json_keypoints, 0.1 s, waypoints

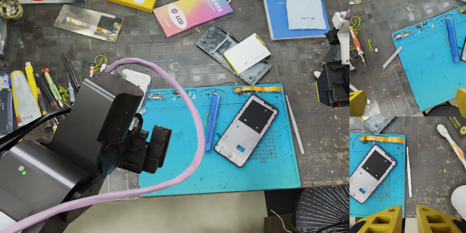R 305 -270 186, 23 1 -97, 4 -100 0, 14. L 262 77 196, 50 -19 -84, -36 -93 0, 89. Camera 99 15 699, 33 -2 -94, -7 -100 0
{"right": {"points": [278.0, -271.3, 302.4, 304.7, -253.2, 185.6, 306.0, -287.0, 185.6]}, "left": {"points": [201.4, 100.7, 297.2, 242.2, 26.4, 196.3, 281.1, 128.3, 195.9]}}

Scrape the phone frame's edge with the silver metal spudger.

{"right": {"points": [288.5, -269.1, 269.0, 309.0, -251.0, 150.9, 310.3, -284.9, 150.8]}, "left": {"points": [202.1, 55.7, 269.3, 243.3, -22.5, 171.8, 287.6, 76.0, 171.4]}}
